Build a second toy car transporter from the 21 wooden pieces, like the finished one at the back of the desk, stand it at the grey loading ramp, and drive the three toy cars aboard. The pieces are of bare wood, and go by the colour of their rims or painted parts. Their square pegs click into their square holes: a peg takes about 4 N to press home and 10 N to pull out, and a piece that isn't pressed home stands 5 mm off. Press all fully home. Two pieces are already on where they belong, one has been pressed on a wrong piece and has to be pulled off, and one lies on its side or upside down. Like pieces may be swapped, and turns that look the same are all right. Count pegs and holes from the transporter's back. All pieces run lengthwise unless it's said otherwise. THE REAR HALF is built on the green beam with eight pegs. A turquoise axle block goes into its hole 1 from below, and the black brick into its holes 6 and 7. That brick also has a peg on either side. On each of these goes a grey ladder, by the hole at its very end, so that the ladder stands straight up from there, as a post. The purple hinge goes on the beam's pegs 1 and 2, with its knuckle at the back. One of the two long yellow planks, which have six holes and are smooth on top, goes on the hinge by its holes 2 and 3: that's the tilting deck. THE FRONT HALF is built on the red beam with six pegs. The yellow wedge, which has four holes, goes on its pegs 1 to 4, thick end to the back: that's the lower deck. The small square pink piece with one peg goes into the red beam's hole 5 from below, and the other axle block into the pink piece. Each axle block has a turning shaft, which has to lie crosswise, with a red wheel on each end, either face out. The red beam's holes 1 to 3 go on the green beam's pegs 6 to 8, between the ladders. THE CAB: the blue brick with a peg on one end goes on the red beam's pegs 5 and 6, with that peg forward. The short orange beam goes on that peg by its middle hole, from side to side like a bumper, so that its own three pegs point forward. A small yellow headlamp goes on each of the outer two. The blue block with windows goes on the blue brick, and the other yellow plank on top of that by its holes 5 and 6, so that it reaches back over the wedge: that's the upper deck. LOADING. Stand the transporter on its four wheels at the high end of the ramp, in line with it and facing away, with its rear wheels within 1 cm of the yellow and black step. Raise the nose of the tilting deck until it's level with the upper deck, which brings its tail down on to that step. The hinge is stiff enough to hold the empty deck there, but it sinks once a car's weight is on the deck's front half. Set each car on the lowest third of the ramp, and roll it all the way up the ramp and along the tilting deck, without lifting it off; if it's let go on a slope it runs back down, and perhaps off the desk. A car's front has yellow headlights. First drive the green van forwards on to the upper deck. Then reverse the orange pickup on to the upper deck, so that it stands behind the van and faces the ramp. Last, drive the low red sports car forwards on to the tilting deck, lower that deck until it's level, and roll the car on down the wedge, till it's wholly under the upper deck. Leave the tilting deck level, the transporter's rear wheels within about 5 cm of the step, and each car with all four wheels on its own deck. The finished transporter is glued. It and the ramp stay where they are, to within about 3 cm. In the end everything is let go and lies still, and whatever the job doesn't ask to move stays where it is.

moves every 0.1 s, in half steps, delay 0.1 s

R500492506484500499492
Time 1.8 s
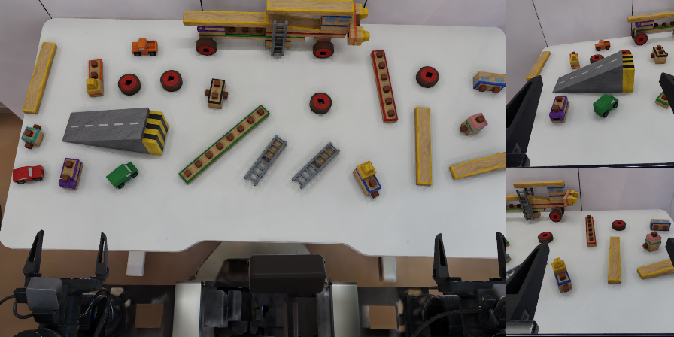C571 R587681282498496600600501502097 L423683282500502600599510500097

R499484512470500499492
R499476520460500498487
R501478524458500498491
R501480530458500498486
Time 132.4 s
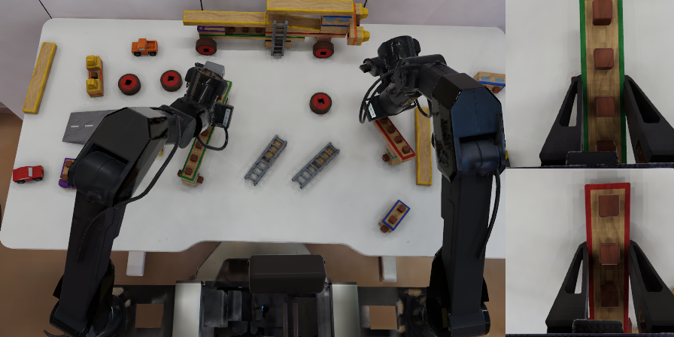C571 R570735362495599516594500533031 L477730365518579558595501470031

L496508492
L496510492
L496510492
L496510492
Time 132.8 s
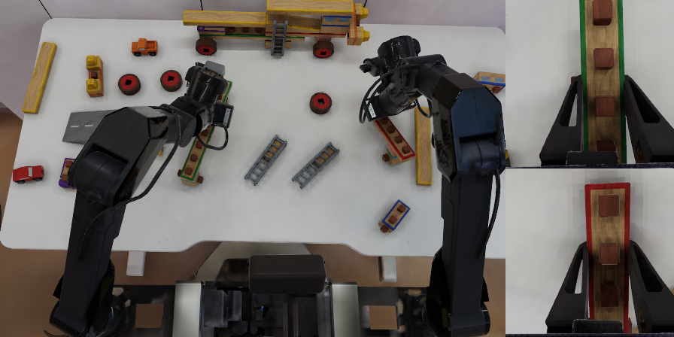C571 R570735362495599516594500533031 L477730365518580558595501469031

L496510492
L496510492
L496510492
L496510492
L496510494
L498508494
L498508494
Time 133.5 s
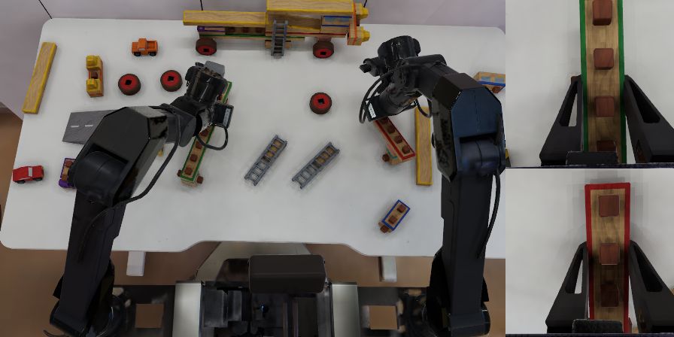C571 R570735362495599516594500533031 L477730365518580557595501469031

L498508496
L498508496
L498508496
L498506496
L498506496
L498506496
L498506496
L498506496
L498504496
L498504498
L500504498
L500504498
L498504498
hold
hold
L500504498
L500504498
L498502498
L500502498
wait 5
L502476490500504500490
L507448480500510500490
L518444459498524500490
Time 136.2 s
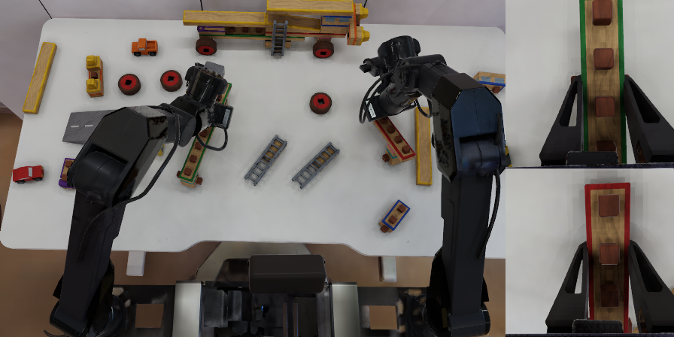C571 R570735362495599516594500533031 L476730363517582554595501468031

L532442451504534498490
L533446477510524494490
L537446478512526493490
L543440472514534491490
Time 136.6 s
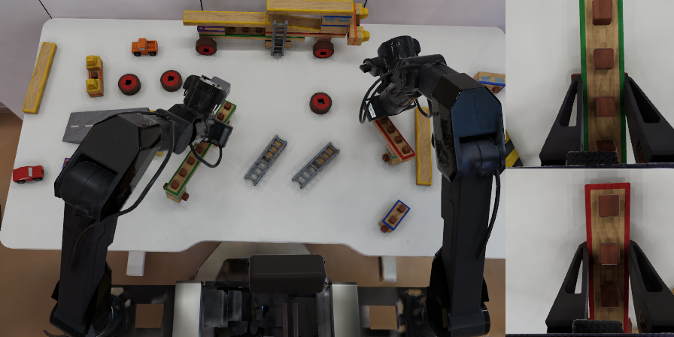C571 R570735362495599516594500533031 L478729351523587543588501452031

L550440458515540489490
L550440458517540489490
L548442460517538489490
L550444460517540487490
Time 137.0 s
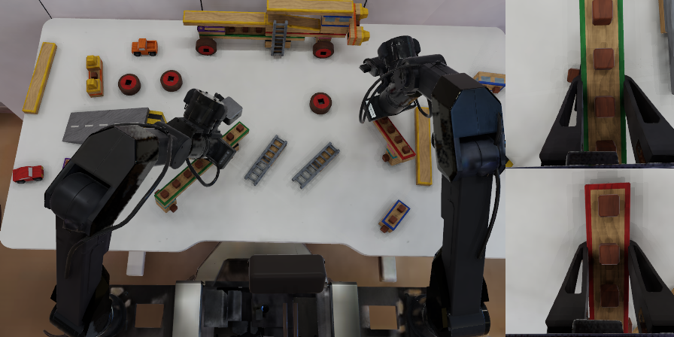C571 R570735362495599516594500533031 L483727338534588533572498430031

L550448458517540485490
L550452458517538485490
L552454458519538485490
L554456458519540483490
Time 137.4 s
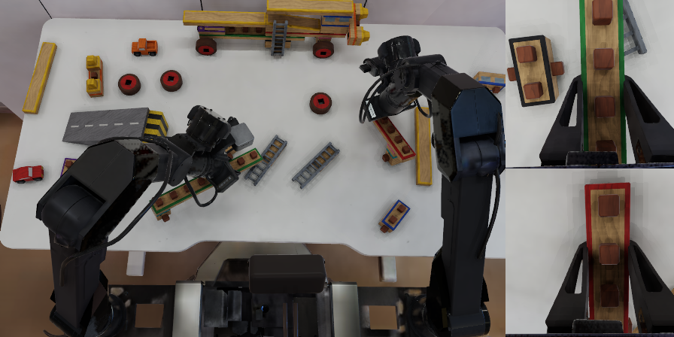C571 R570735362495599516594500533031 L488726324544587521550495414031

L552460456519540483490
L552464456519540483490
L543462484517524483490
L543466484517522483490
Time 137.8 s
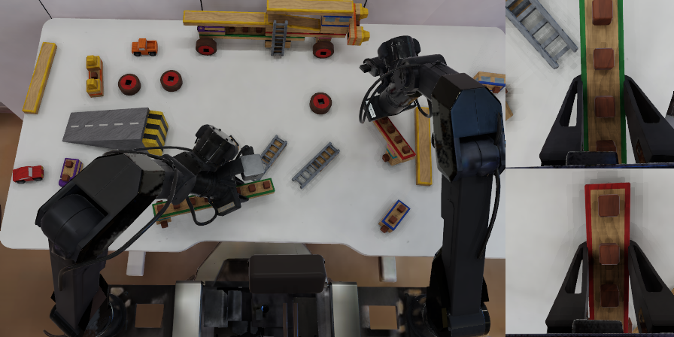C571 R570735362495599516594500533031 L494727311551586508525494403031

L547468478519528481490
L543468482517524483490
L540474492515518483490
L538480496515518483490
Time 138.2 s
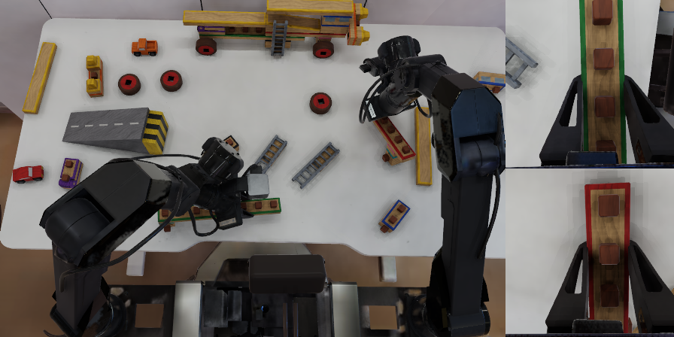C571 R570735362495599516594500533031 L497728303555584501510494401031

L538484496515516483490
L534482500515512485490
L534474510515510485490
L531476517515506485490
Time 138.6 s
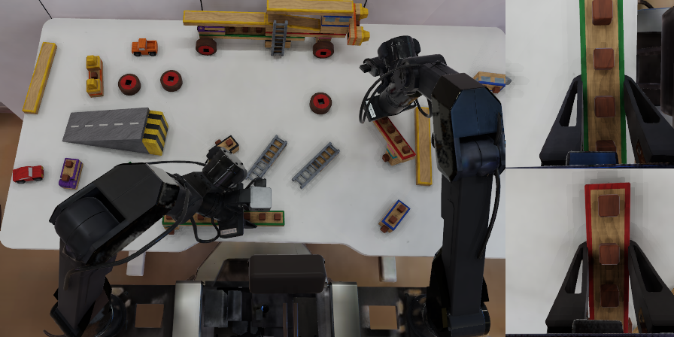C571 R570735362495599516594500533031 L499731298557582495501494400031

L529478523515502485490
L527482523515500487490
L527480523515500487490
L527482525515502487490
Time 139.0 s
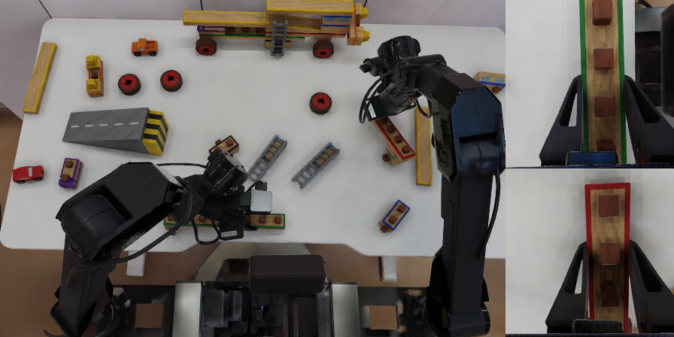C571 R570735362495599516594500533031 L499733298557582495499494400031

L527482525515502487490
L527478525515500487490
L527472525515500487490
L527468525515500487490
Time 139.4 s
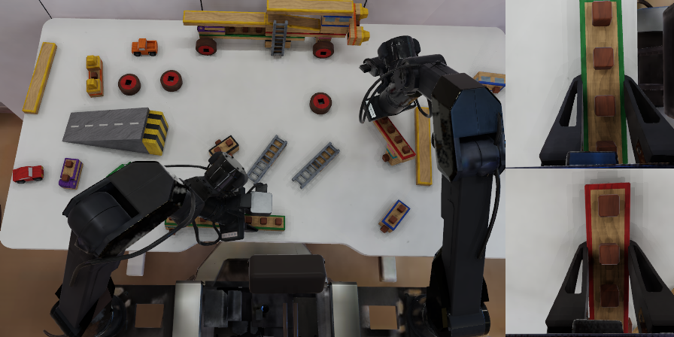C571 R570735362495599516594500533031 L500735297558582495499494400031

L525468525515500487490
L525468525515500487490
L527468525515500487490
L521472521511500488490
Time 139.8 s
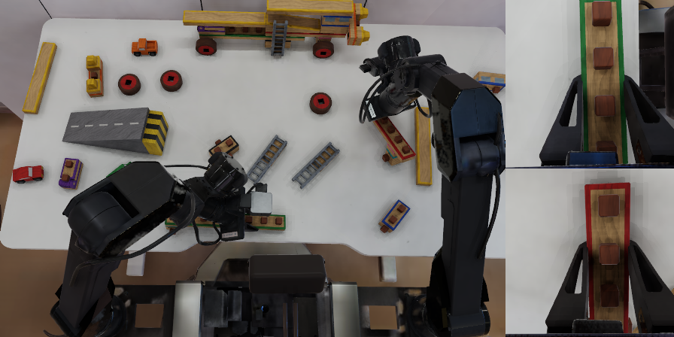C571 R570735362495599516594500533031 L500735298559581496499496400031

L513480513506500494490
L508488508
L504494504
hold
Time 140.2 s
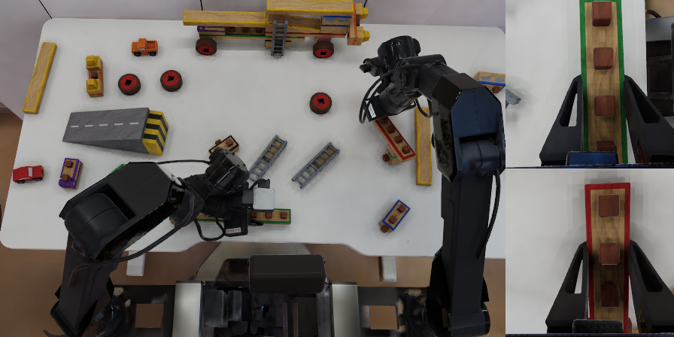C571 R570735362495599516594500533031 L503732300562579499499500400031

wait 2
L498476506500498500490
L496452510500494500490
L490452534504480498490
L484468551504468498490
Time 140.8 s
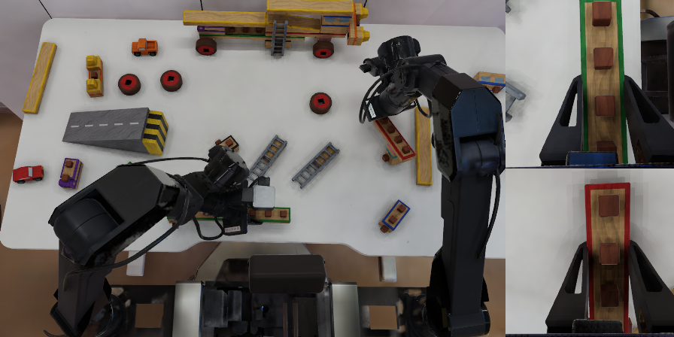C571 R570735362495599516594500533031 L502727301561579501501500400031

L473486559500464500490
L471490557500464502490
L473486559502464500490
L475486559502464498490
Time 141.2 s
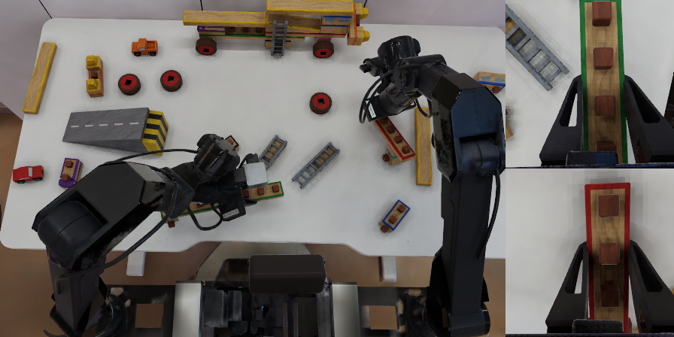C571 R570735362495599516594500533031 L498724311558580516525501403031

L475488559502464496490
L475490557502464496490
L484494535502478498490
L485496531500482498490
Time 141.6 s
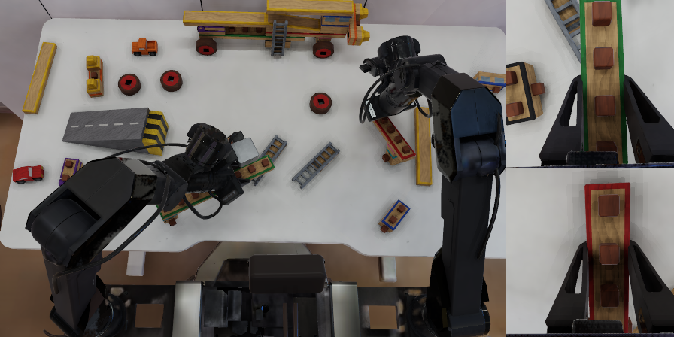C571 R570735362495599516594500533031 L493722321554579530547501412031

L482496533500480498490
L482498537502478498490
L489500526500486498490
L489506518500492500490
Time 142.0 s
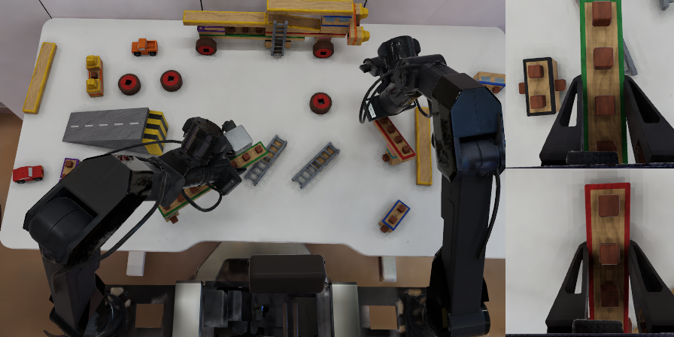C571 R570735362495599516594500533031 L491721327551578537557502418031

L487512515
L489516514
L489516514
L489516512
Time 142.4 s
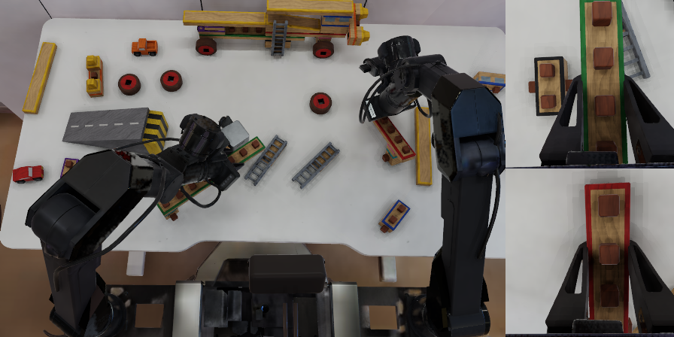C571 R570735362495599516594500533031 L489722329550578539559502420031

L489514512498496498490
L492512510
L494508504
L496508500
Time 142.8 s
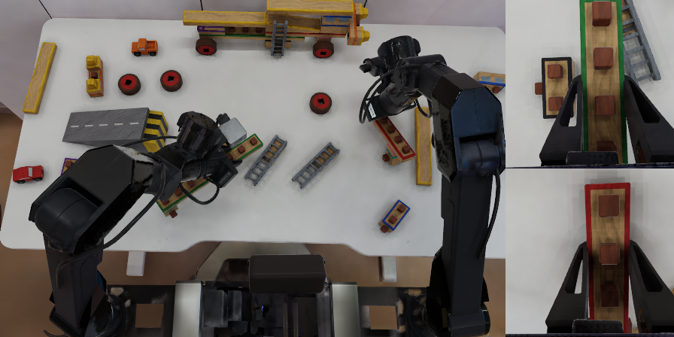C571 R570735362495599516594500533031 L488723331550577539560502420031

L496504500
L496504500
L496506500
L498504500
hold
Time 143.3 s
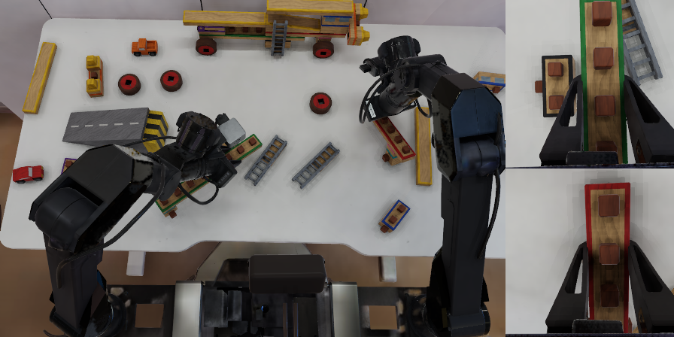C571 R570735362495599516594500533031 L488724331550577539560501420031

hold
hold
L485506519
L475510533
L472508535
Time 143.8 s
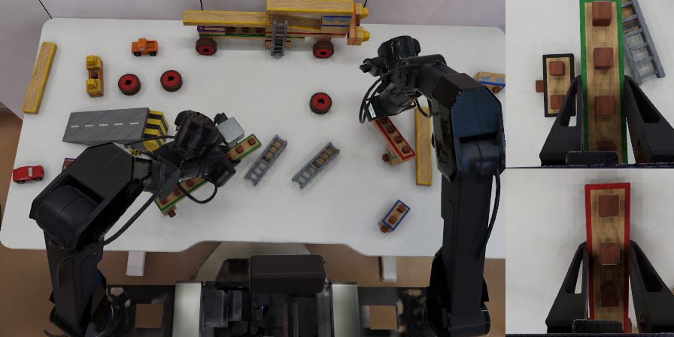C571 R570735362495599516594500533031 L487724333551577538560500420031

L479504529
L483504525
L485504525
L489504518
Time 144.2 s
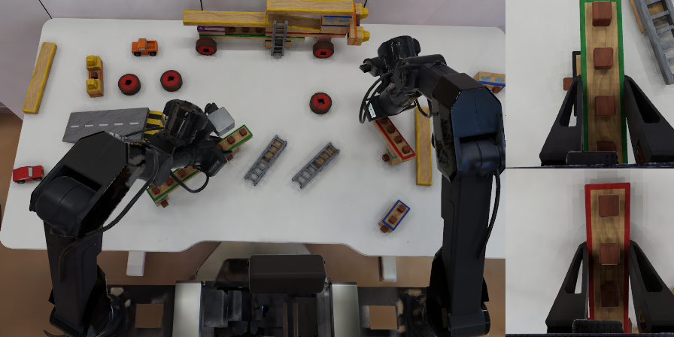C571 R570735362495599516594500533031 L482726338550577539561501420031

L496504510
L498506504
L500506500
L500508500
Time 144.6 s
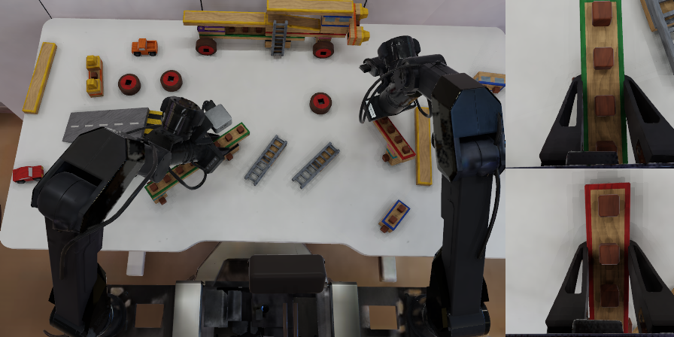C571 R570735362495599516594500533031 L481727340550577539561500421031

L500510500
L500512500
L500514500
L500514498
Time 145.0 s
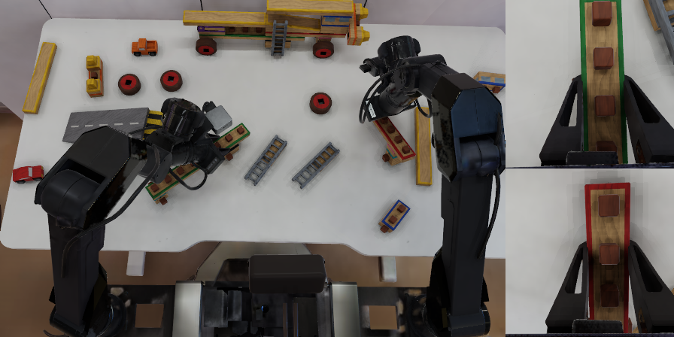C571 R570735362495599516594500533031 L481729340550577539561501421031

L500510498
L500504498
hold
L498504498
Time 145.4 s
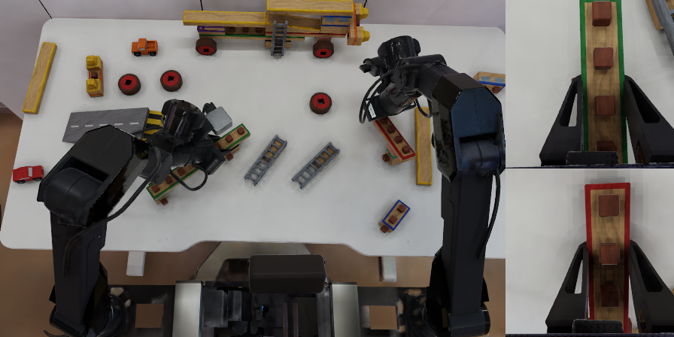C571 R570735362495599516594500533031 L482730340550577539561501421031

L498504498
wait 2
L496514496496498502490
L494524492494498504490
L493530488492500506490
L491536484492500506490
L491534484492498506490
